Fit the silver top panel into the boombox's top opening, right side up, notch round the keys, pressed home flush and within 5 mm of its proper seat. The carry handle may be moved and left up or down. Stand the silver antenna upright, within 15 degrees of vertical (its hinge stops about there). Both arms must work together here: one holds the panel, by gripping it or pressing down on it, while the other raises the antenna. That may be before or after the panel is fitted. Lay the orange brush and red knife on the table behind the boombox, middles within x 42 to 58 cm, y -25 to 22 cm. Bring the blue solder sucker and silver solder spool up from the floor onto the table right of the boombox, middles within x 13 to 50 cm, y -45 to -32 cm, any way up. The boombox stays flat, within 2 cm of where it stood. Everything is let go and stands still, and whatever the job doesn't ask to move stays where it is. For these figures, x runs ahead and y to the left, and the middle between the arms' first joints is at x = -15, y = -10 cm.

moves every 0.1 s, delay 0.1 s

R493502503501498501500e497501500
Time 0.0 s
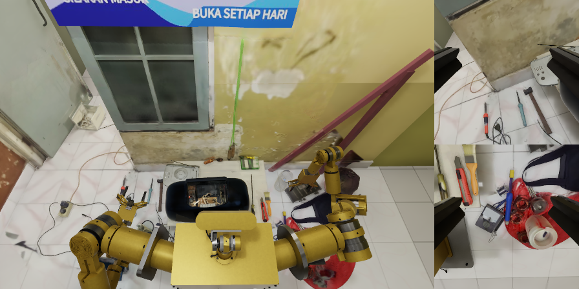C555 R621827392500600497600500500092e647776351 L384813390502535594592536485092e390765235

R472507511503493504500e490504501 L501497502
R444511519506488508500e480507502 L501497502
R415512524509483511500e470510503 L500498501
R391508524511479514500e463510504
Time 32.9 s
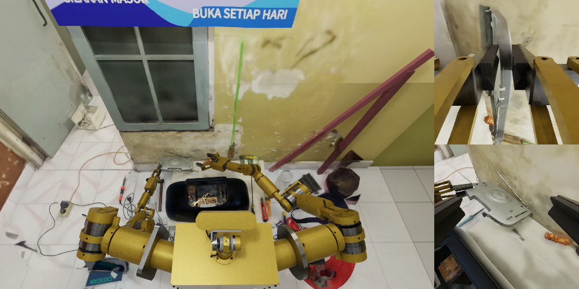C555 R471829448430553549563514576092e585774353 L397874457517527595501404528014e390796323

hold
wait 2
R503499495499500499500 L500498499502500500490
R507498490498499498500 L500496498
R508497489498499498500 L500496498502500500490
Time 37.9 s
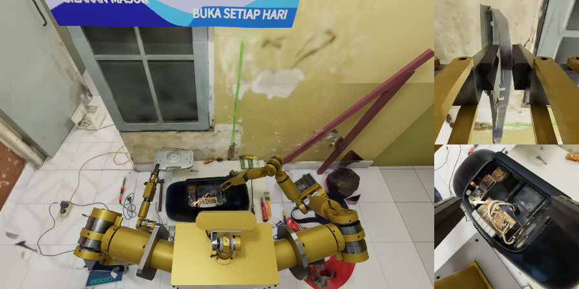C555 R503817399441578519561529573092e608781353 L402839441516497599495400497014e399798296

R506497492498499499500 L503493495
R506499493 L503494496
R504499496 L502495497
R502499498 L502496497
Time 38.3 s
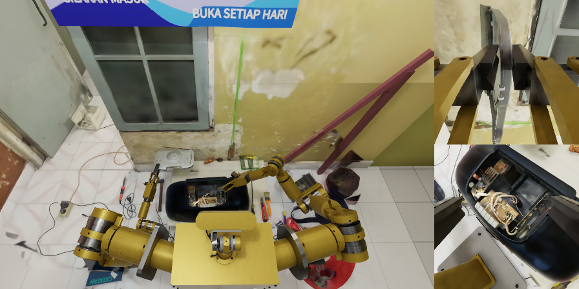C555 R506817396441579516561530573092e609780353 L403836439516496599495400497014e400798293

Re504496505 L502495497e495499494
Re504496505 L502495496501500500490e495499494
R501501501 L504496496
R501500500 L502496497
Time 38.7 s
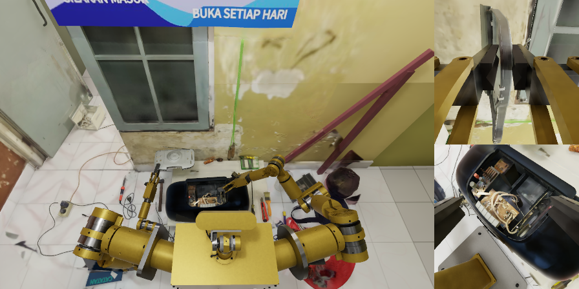C555 R506816395441579516561530573092e610780354 L404834438516495599495400496014e399798291

R501500500 L501496498
L501497498
L502497498501500499490
L502497498
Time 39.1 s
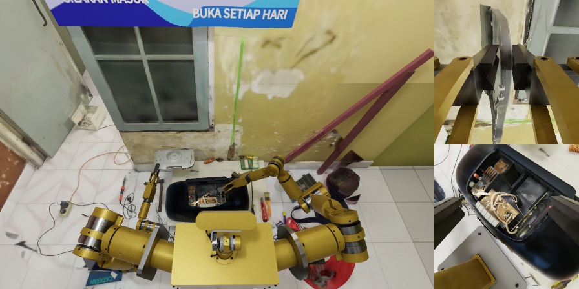C555 R506816395441579516561530573092e610780354 L404832438516494599494400495014e399797289

L501497498
Re502496505 L501498498e495499495
Re503496505 L501499498e494499496
L502498498
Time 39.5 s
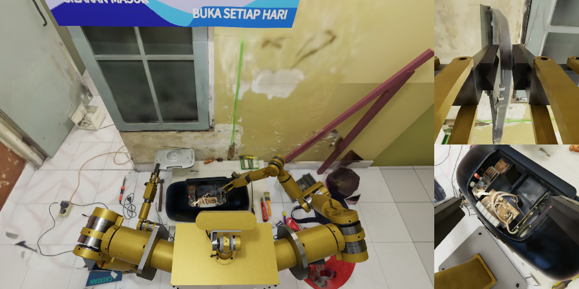C555 R506816395441579516561530573092e611780354 L405831437515494599494400495014e399797288

L501498498
L501498499
L501499499
L501498499
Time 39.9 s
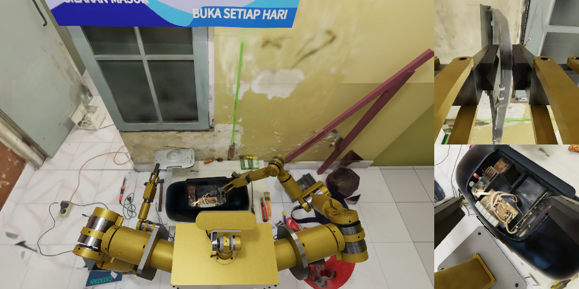C555 R506816395441579516561530573092e611779355 L405830437515494599494400495014e398797287

L501498498
L501498498
L501499499e494500498
Re502496505 L501499499e493500499
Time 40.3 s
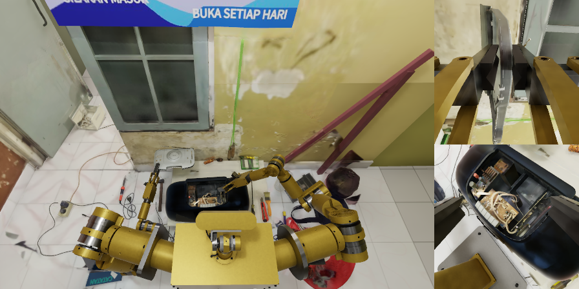C555 R506816395441579516561530573092e612779355 L405829436515494599494400495014e399797286

Re502496505
hold
hold
hold
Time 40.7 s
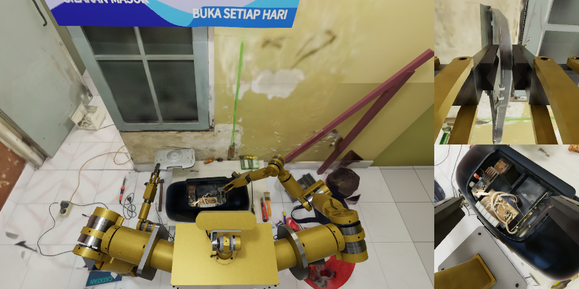C555 R506816395441579516561530573092e612779356 L406829436516494599494400495014e397797286

L504499498501500500490e501500500
L516496493502502499490e501499498
L532494487504504498490e500498495
L545492479505505498490e500497492
L554493470505505497490e500496488
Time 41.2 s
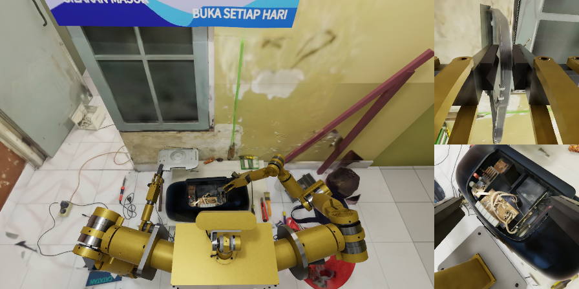C555 R506816395441579516561530573092e612779356 L414826432519489598493401490014e397796284

L557495462504504496490e501495486
L557499456502503496490e502494484
L553503450501502497490e503493483
L548508446499501498490e504493483
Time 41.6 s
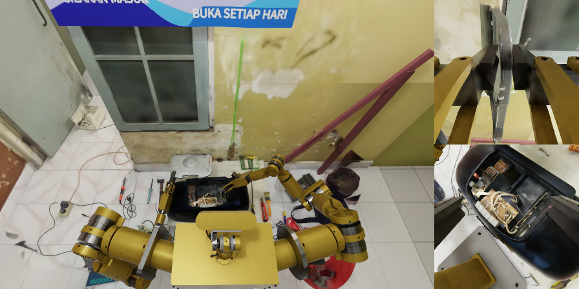C555 R506816395441579516561530573092e612779356 L436823417522482596488402484014e398794279

L542513445497499499490e505492483
L536516444495498500490e506492484
L531518446494498501490e506492484
L525518450493498502490e505493486
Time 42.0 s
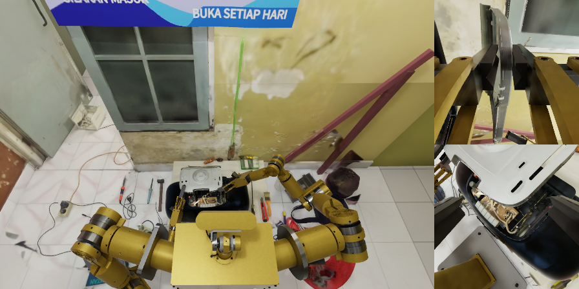C555 R506816395441579516561530573092e612779356 L451829395519486597489401488015e400791273

L519515457494498503490e504494488
L514512467495498503490e504495491
L509507480497499502490e503497495
L505502492e501499497
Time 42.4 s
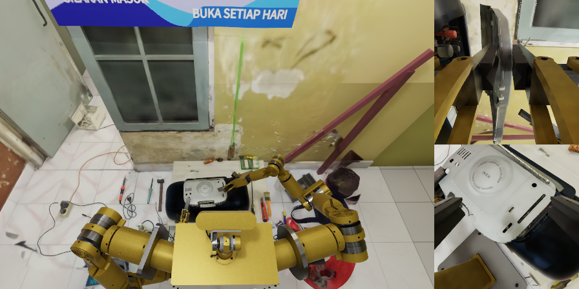C555 R506816395441579516561530573092e612779356 L458834380516494599493400495015e401789269

L501501498
hold
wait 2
L502507503499501499490e501502505
L505521509496502497490e504505515
